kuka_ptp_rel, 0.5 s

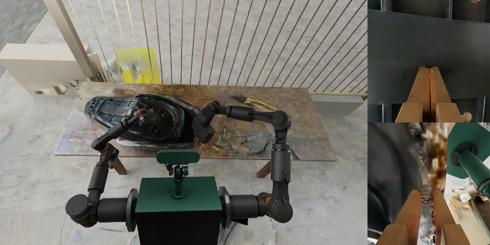R joints 52 84 145 79 144 -60 -67, 390 -109 151, -22 28 -93, -90 -43 8, 8. L joints -19 90 -32 -78 -55 105 -47, 561 168 111, 33 -11 -94, -30 -95 0, 0. Camera -139 6 1196, 53 -4 -85, -3 -100 2

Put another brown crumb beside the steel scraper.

R: PTP_REL {A1 -0.48, A2 -2.54, A3 -0.32, A4 0.73, A5 -2.71, A6 -0.10, A7 -1.24}
R: GRIP(0.0)
